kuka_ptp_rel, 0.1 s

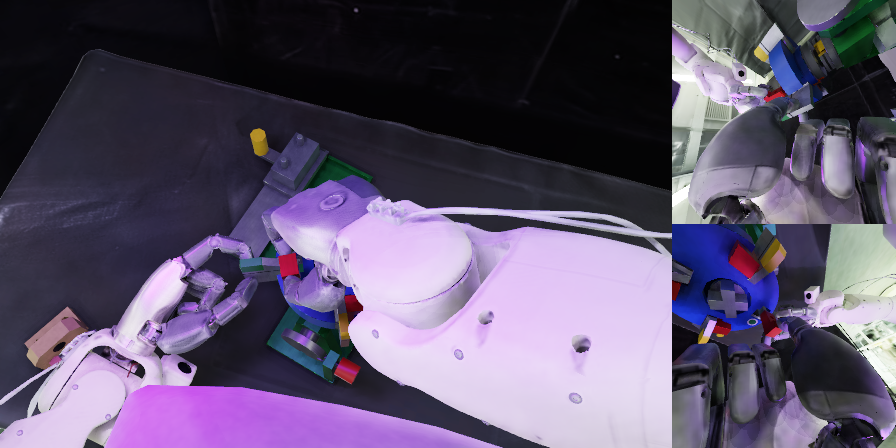R joints 140 -12 -44 114 -42 -8 -20, 357 94 249, -10 25 -96, -93 -37 0, 19, tips -42 -80 197, -40 -106 198, -21 -75 99, -2 -79 92, 15 -87 82. L joints -18 -35 78 112 -82 -13 21, 360 141 192, 40 -92 3, 92 39 -4, 7, tips -40 89 191, -40 104 193, -20 75 102, 0 77 96, 19 83 84. Camera 187 3 796, 38 9 -92, 24 -97 0

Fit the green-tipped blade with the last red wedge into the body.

R: GRIP(0.0)
L: PTP_REL {A1 0.23, A2 0.17, A3 -0.28, A4 0.00, A5 -0.22, A6 -0.12, A7 -0.23}
L: GRIP(0.0)
